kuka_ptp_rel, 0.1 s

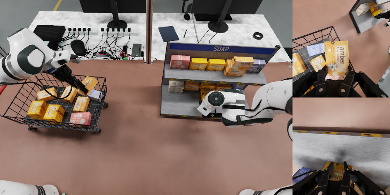R joints 21 19 -5 -132 -72 159 -96, 560 -395 66, 43 -25 -87, 7 97 -24, 34. L joints -8 -10 -4 -126 -27 116 32, 477 342 313, -5 -40 -91, -52 -77 37, 58. Camera -6 10 1011, 54 1 -84, 2 -100 0

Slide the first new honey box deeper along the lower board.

R: PTP_REL {A1 0.06, A2 -0.09, A3 -0.04, A4 -0.14, A5 -0.10, A6 -0.02, A7 0.17}
R: GRIP(35.0)
L: PTP_REL {A1 -0.09, A2 0.69, A3 -0.05, A4 0.68, A5 -0.43, A6 -0.37, A7 -0.21}
L: GRIP(17.9)
